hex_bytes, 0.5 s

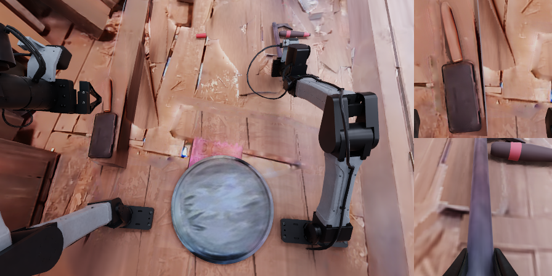R 284 671 571, 6 54 84, 100 -8 -2, 20. L -328 402 249, 4 89 46, 100 0 -9, 98. Camera 714, -3 94 33, 100 3 0

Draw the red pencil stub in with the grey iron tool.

80C8087F9800800800DE1800800800800800800000
